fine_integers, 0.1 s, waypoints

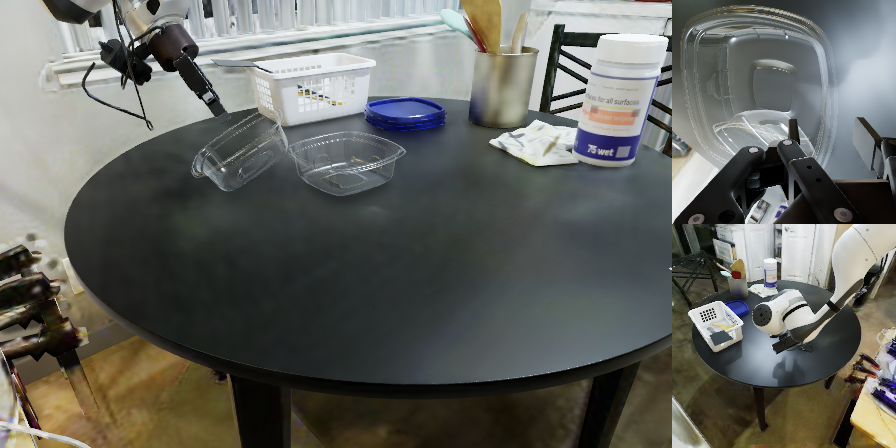R 557 198 101, 18 -64 -75, 57 69 -45, 46. Camera 158 -551 314, 59 66 -48, 74 -68 -3
55659,19848,10087,7119,25404,-8547,4615

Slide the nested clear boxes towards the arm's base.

56460,18667,7546,7143,25522,-8349,4570
